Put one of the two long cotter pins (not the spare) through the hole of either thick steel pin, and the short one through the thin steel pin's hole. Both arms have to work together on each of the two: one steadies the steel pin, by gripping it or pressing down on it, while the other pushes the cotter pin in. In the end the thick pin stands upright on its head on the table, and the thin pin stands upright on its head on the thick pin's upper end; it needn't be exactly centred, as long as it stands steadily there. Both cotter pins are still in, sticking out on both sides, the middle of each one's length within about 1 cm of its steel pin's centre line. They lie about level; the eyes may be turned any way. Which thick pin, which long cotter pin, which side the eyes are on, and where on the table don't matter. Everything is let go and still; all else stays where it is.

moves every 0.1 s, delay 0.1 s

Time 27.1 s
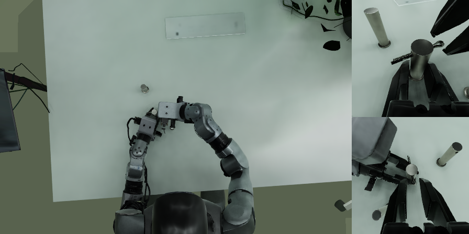C586 R486762270428570506509500600017e546729229 L483775273532543585593500464019e464748188

R505497500500502500500 L500500500500500500526
R509493500500504500500 L500500500500500500526
R512489500500505500500 L500497501501500500521
R513489500500506501500 L501489506504500500500
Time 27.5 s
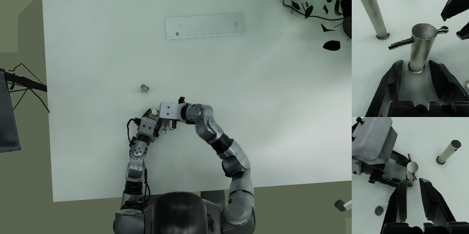C586 R489761269429570509512500599017e548730228 L483778271532546583594499465044e464748188

R514491498500506501500 L502490505504500500500
R515492497500507501500 L501493504503500500500
R515491497500507501500 L500496502
R515491497500507501500 L500498501
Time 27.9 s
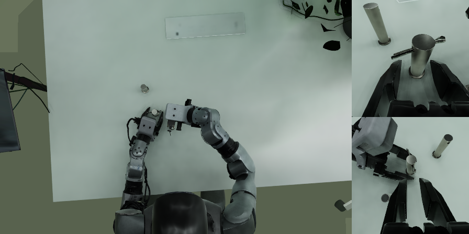C586 R494759268430570513519500598017e552731226 L483776272532544584594500465044e464748188

R513492498500506500500
R513495496500507500500 L499499498
R515499495500508501500 L498499495
R516501494500508501500 L497499493
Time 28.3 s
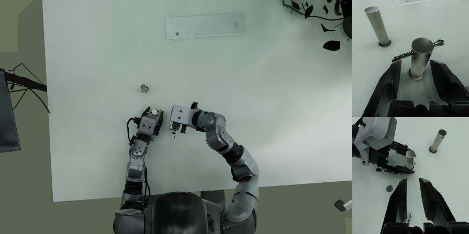C586 R499758266431570519527501596017e555733222 L483775272532543585594500465044e464748187

R516500495501508500500 L497499492
R516500495501508500500 L497499492
R517501494501509500500 L497499491
R517502495501509500500 L497498488
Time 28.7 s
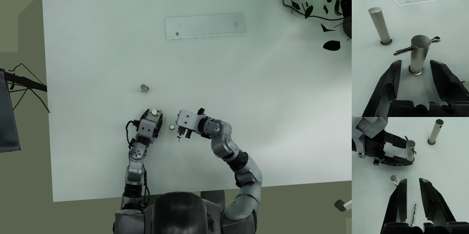C586 R503758263432570524534501594017e558735218 L482774269531543585594500465044e464748185

R516502494501509500500 L497497486499502500500
R516503494501509500500 L497496485
R517503494501509500500 L497495485
R517504494501509499500 L497495485
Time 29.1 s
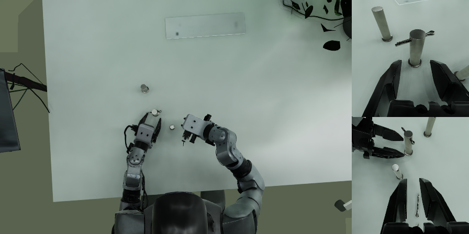C586 R508760260434569530543501590017e560737212 L481773265532543584593501464044e463747181

R515503495501508499500 L497495486500502499500
R515503495501507499500 L500494487
R515504495501507499500 L503492487
R516504494500508499500 L505490486500502499500
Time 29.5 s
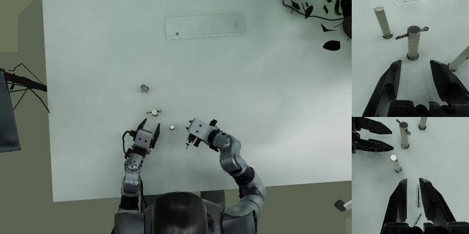C586 R513761258438569537552501586017e562739205 L480770260534542584593501463044e462746176

R515504493500508500500 L506491485499503499500
R515504493500508500500 L506492485499503500500
R515504493501508500500 L507492485499503499500
R511502496501506500500 L506494489
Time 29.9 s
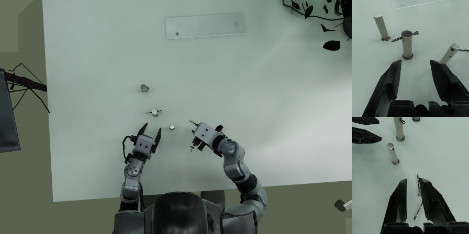C586 R518762255442569542559501581017e563739199 L482766256536542583592500460044e461744173

R511503495501505500500 L508499490499502500495
R512504494501506500500 L511502489498502500495
R514506491500507500500 L512504488
R513505493500507500500 L511502489499502500500
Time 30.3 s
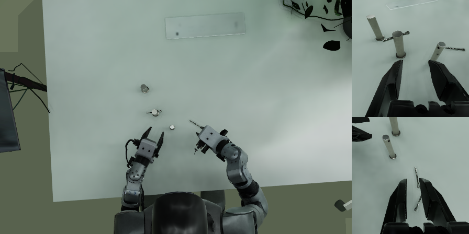C586 R522764253445569546565501576017e563740194 L486766253538543582591500458039e462743170

R512504493500506499500 L511503490
R511504494501505499500 L510502491
R511504493501505500500 L509503491500501500500
R510504494500505500500 L508503491
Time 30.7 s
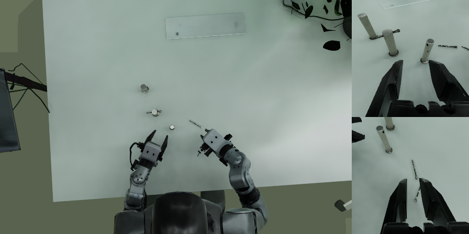C586 R526765251448569550570500572017e563739189 L489766250540542582590500456039e462742168

R506502496 L505503494
R504504497 L504506497
R504507496500502500500 L504507498
R505508495499503500500 L505508499498501501500
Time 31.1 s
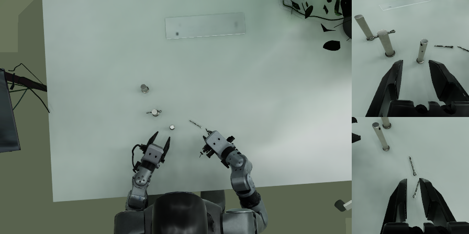C586 R527766251449569552571500570017e563739186 L491767250540542582590500456039e463742168

R505508495499503500500 L505508499
R505507495499503499500 L504508498
R505508495499503499500 L503509498
R504507496 L503507498
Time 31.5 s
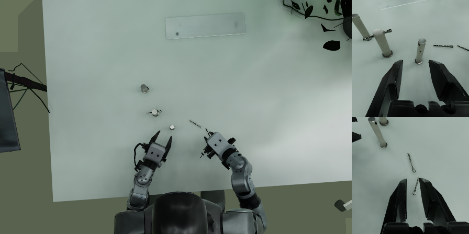C586 R528767250451569554573500568017e562739184 L492768250540542581589501455039e463743169

R504507496 L503507498
R504507495499502500500 L503506498
R504507495 L503506499
R503506495499502500500 L503506499
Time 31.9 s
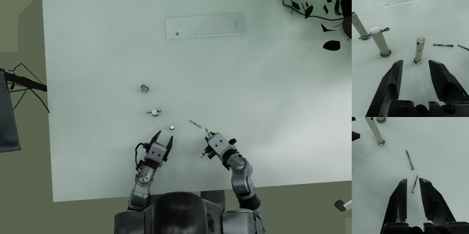C586 R529768250452569554574500567017e562739182 L493768251540542581589501455039e464743169

R503506495 L503507498
R503506495498502500500 L503507498
R503507495 L503506498
R503507495499503500500 L503506498
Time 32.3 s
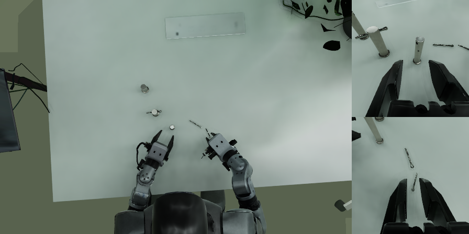C586 R530770249453569555576500565017e561739181 L493769251540542581589501455039e464743170

R503507494 L503506498
R503506495 L503506499
R503505496 L502505498
R502504496 L501505497
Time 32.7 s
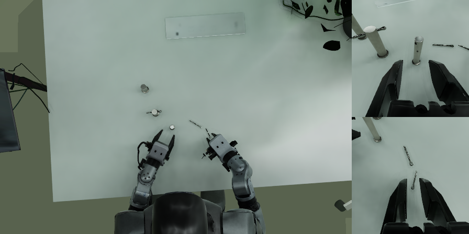C586 R531770249453568556577499564017e561739180 L494770251540542581589501455039e464744170

R501504495 L501504497
R501504495 L501504497
R501504495 L501504497
R500502497 L501504498
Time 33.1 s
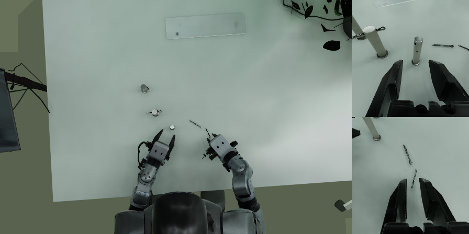C586 R531771248454569556577500564017e561738179 L494770251540542581589501455039e465744170

R500501498 L500503498
L500502499
hold
hold
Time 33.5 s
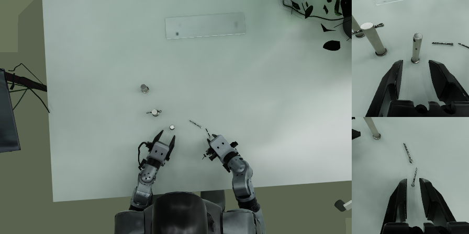C586 R531771248454569556577500564017e561738179 L494771251540543581589500455039e465744171

hold
R500504500 L503503505
R501509500 L505505509
R501512501 L507507512
R501512501 L507508512
R501511501 L507508512
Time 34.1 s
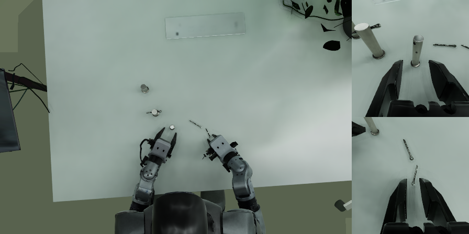C586 R531774248454569555577500564017e561738178 L496773254540543581589500455039e466745173

R501508501 L505507509
R500507501 L505506508
R499506500 L504505508
R499506500 L504503507
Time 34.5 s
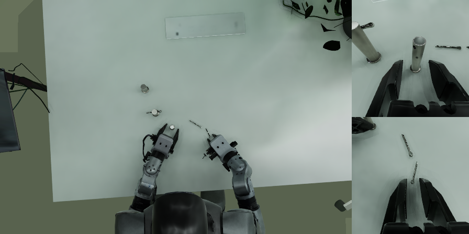C586 R532777248454569556577500564017e560738178 L498775258540544580589500455039e467747177

R499505501 L503502505
R500504500499501500483 L501501503500500499462
R501504499498501500483 L501499503501500499462
R502504498498501500493 L500498502501500499475
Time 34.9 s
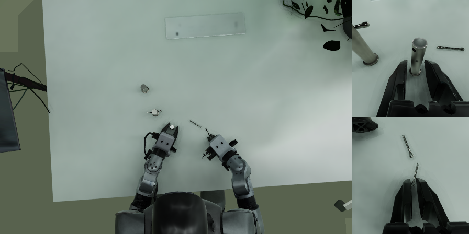C586 R531777249453568557577499564002e560739178 L499776258540544580589500455013e468747178

R502505497 L500498502500500500489
R502505498 L500498502500500500489
R502505498 L500498502500500500489
R502499497498499499499 L500494501501503499490
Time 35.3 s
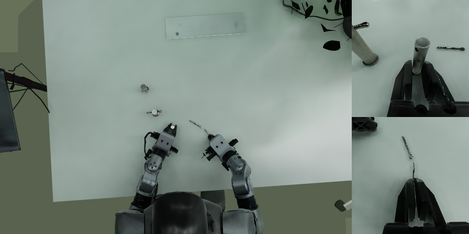C586 R531777249453567557576499565002e560739179 L499776259540544580589500455013e467747179

R501492497498497499499 L501490501501505499490
R499487498498494499499 L501487501501507499490
R495482502500493500499 L501488501500506499490
R492479505502492501499 L500489501500506499490
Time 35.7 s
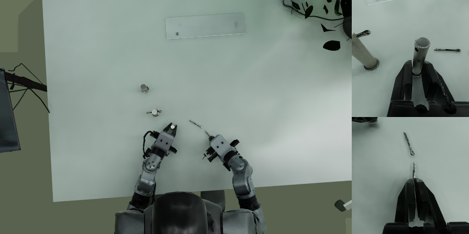C586 R531774248452571552573500569002e562738181 L499773259546544577586500449013e465747180

R491479504502492501499 L500489501500506499490
R494485503502494501499 L500491501501505499490
R493486504502494501499 L499492501500505500490
R491485504501493501499 L499492501500505500490
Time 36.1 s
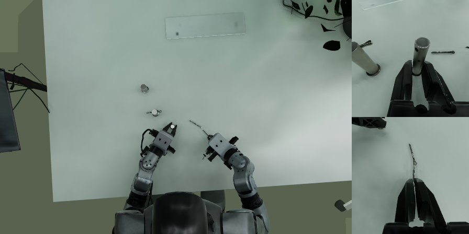C586 R529771248448570549569500573002e564738184 L499771259550544575583500444013e463747181

R489482506502491501499 L499491501501506499490
R487483504501490501499 L499491501501506499490
R487484503501491501499 L499491502501506499490
R488484503501491501499 L499490503501506499490
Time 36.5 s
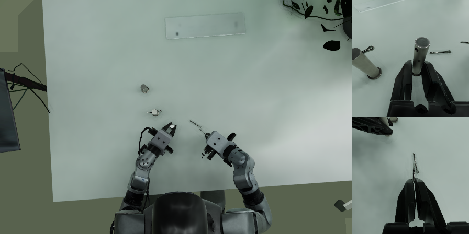C586 R526766250444570544561500579002e566738189 L499769259555543571579500438013e461747183

R488483503501490501499 L498491502500507499490
R488483504501490501499 L497491502500507500490
R487483503501490501499 L497491502500507500490
R489486502501491501499 L497492502500506499490
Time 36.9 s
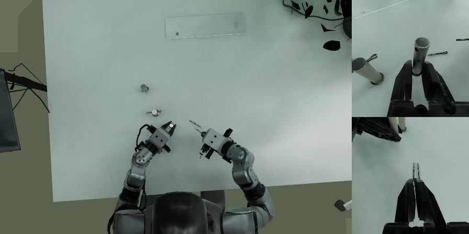C586 R522761251439570537552501585002e567737196 L498766260561544566573500432013e458747186

R490486503502491500499 L497492502500506499490
R489485504502490500499 L497492502500506499490
R488484504501490501499 L497492502500506500490
R488484504501490501499 L497491503501506499490
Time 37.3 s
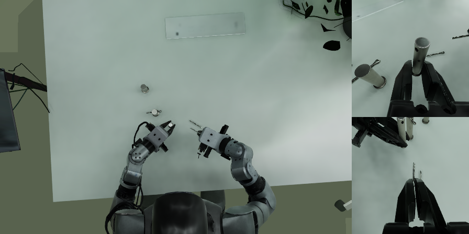C586 R518756252435569531543500590002e568736202 L498764260566544561568499427013e456746188

R491487503501492500499 L496492503501505499490
R491487504501492500499 L496492503501505499490
R491487504501492500499 L496493503500505500490
R490486505501492501499 L496493503500505500490
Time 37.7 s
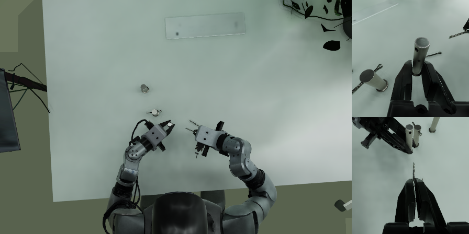C586 R514752253432569523533500594002e568734209 L497762260571543556562500421013e453746191

R492488504501493500499 L496494503500504500490
R492488504501494500499 L495495503500504500490
R493489504501494500499 L495494503500503500490
R494490505501495501499 L495495503500503500490
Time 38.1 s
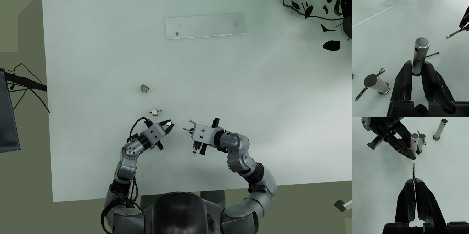C586 R512749253431570518526501596002e567732213 L497761260573544552558499419013e452745193

R494491505502496501499 L496495503
R494491505502496501499 L496495504501502500490
R493491505502496500499 L496495504501502500490
R494492505502496501499 L495495504500502500490
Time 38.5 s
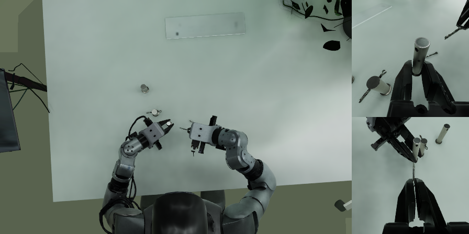C586 R510748254430570515522501597002e567731216 L497760261575544549555499417013e451745194

R494493505502497501499 L496494503501502499490
R494493505502497501499 L496495503
R494491505503497501499 L496496503501501500490
R495492505502497501499 L496495504
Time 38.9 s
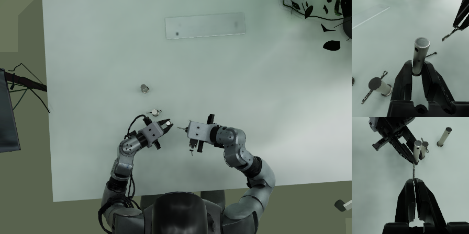C586 R509747254430570513519501598002e566730218 L496759261577543547553499415013e450744195

R495492505502498501499 L495495504501501500490
R495492505502498501499 L495496504
R495492504502498501499 L495496504500501500490
R495493504502497501499 L496495504
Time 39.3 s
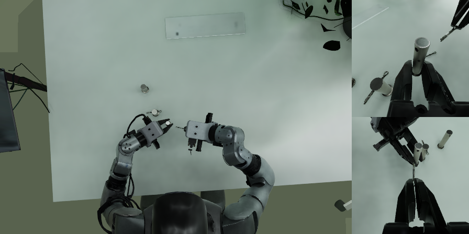C586 R507747255430570511517502598002e565730220 L496758261578543546551499414013e449744196

R494492505502497501499 L496495504501501500490
R494492505503497502499 L496496503
R494491505503498502499 L495495504501501500490
R495492505503498502499 L496494504
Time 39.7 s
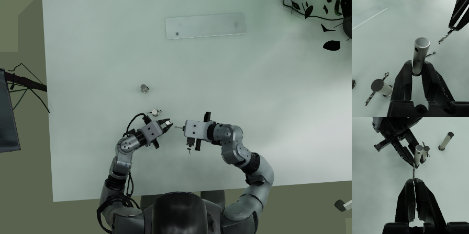C586 R506746255429570510515502599002e564729221 L496758261578544544550499413013e449743197

R496492505502498501499 L495495504501501500490
R497493504 L496496504
R497493504503498501499 L496497504
R498493504503499501499 L496496504
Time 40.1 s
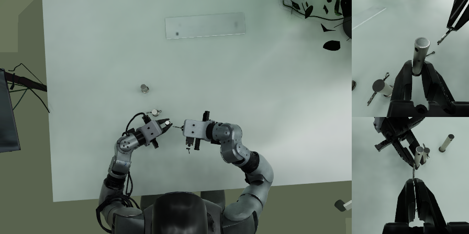C586 R506746255429570509514502599002e564729222 L496758261579544543549499413013e448743198

R498493504503499501499 L497496504
R499494503 L497497503
R499496502 L498498502
R500498502
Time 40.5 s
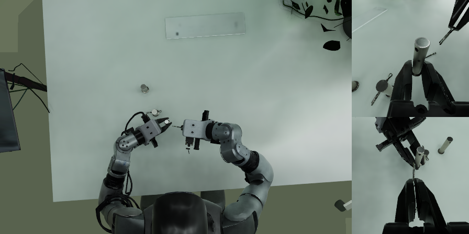C586 R505745256429569509513500599002e564728222 L495757262579543544549499413013e448743198

hold
hold
hold
hold
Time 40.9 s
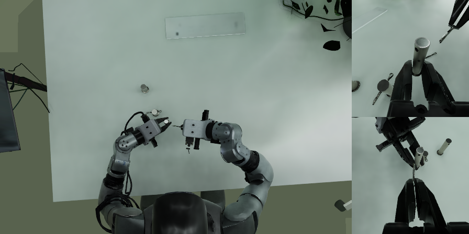C586 R505744256428569510513499599002e564729222 L495757262579543544549500413013e448743198

R499499501500504500499
R498498501499508500499
R498497501499509500499
R498497501500509499499
R498498502501510498499
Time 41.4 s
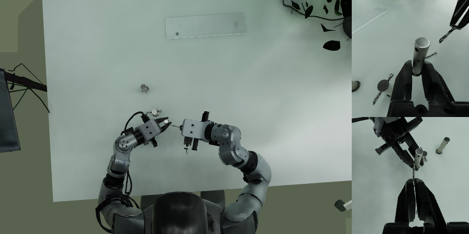C586 R504743256430569516523501597002e562729223 L495757262579543544549500413013e448743198

R498498501501509499499
R497500500500505499499
R497501501
R496501501
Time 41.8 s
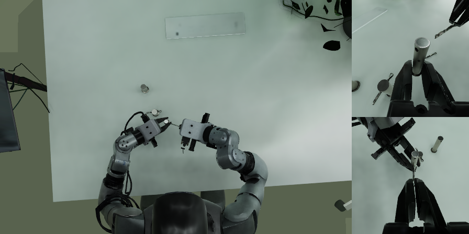C586 R503742256431570520528500596002e560730224 L495757262579543544549499413013e448743198

R496502501
R497502501
R498502500
hold
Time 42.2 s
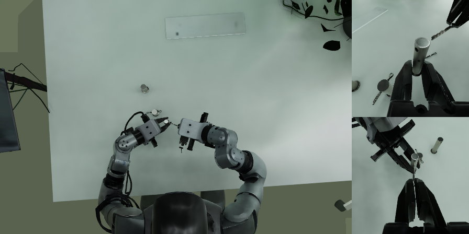C586 R503743257431570520529501596002e559729225 L495757262579543544549499413013e448743198

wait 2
R497500501500500499499
R496500502499500498499
R497500502
R499502501
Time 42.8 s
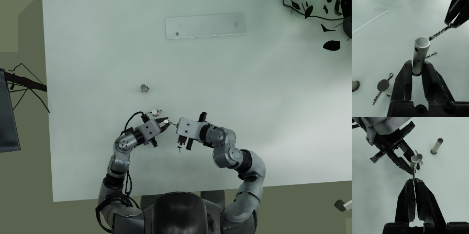C586 R502742257432571520528501596002e558729225 L495757262579543544549499413013e448743198

R498502500
R498501500
R498501500
R499501500
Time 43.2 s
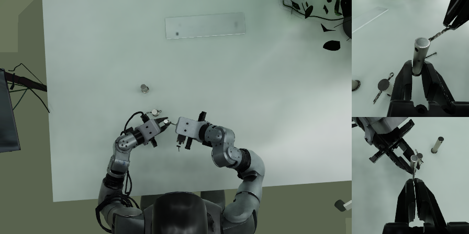C586 R501743257433571519529501596002e558729226 L495757262578543544549499413013e448743198

R499501500
R499502500
R499502500
R500503500
R500503500
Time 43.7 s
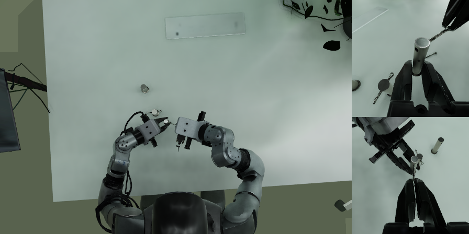C586 R501743258432571519529501596002e558729226 L495757262579543544549499413013e448743198

R500503500
R500502500
R501501500
R501501501
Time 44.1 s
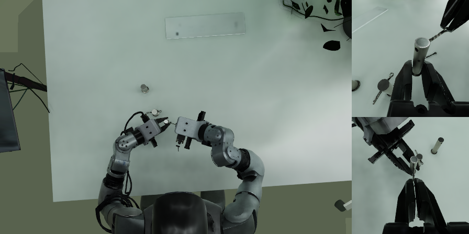C586 R501743258432571520528501596002e558729226 L495757262579543544549499413013e448743198

R501500500
R500500500
R500500499
R499500498
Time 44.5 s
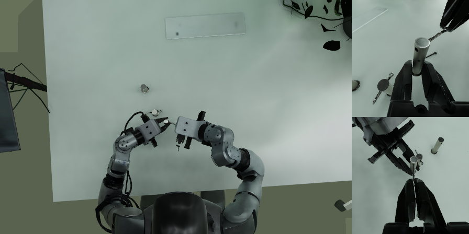C586 R501743258432571519528501596002e557729226 L495757262579543544549499413013e448743198

R499500497
R499500497
R499500498
R499500499
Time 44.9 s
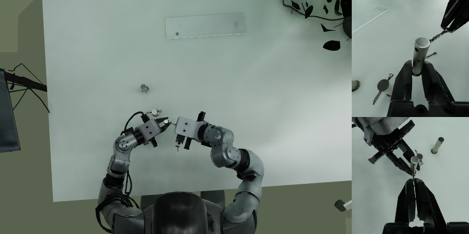C586 R501743258433571520529501596002e557729226 L495757262579543544549499413013e448743198

R498500500
R498500501
R498500501
hold
